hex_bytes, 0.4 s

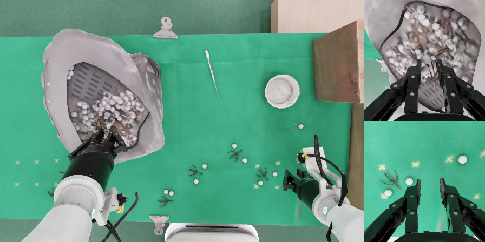R 275 827 -231, 0 100 2, 100 0 8, 29. L -211 642 -89, -12 95 29, -97 -4 -25, 24. Camera 889, -6 99 -10, 100 6 0

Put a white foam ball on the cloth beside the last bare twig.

910A5782B7F881A6A0B1F74B88589E7F47C080D93A
